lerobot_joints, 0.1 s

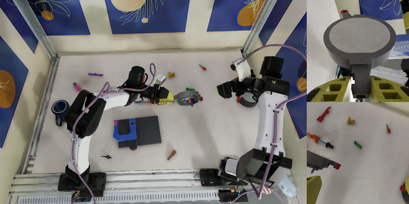R joints -19 72 76 -58 -34 -37, 320 -319 278, 64 36 -68, 49 -87 -1, 93. L joints -33 119 73 23 74 -61, 310 -91 175, -31 -94 -12, -13 -8 99, 18. Camera -175 -7 977, 51 0 -86, -3 -100 -1
{"right_j1.pos": -19.2, "right_j2.pos": 72.3, "right_j3.pos": 76.1, "right_j4.pos": -57.9, "right_j5.pos": -33.9, "right_j6.pos": -36.6, "right_grip.pos": 100, "left_j1.pos": -33.0, "left_j2.pos": 118.9, "left_j3.pos": 73.5, "left_j4.pos": 22.9, "left_j5.pos": 73.5, "left_j6.pos": -61.5, "left_grip.pos": 19}

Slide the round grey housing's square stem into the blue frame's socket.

{"right_j1.pos": -19.2, "right_j2.pos": 72.3, "right_j3.pos": 76.1, "right_j4.pos": -57.9, "right_j5.pos": -33.9, "right_j6.pos": -36.6, "right_grip.pos": 100, "left_j1.pos": -30.1, "left_j2.pos": 113.3, "left_j3.pos": 71.6, "left_j4.pos": 21.4, "left_j5.pos": 70.4, "left_j6.pos": -73.9, "left_grip.pos": 0}
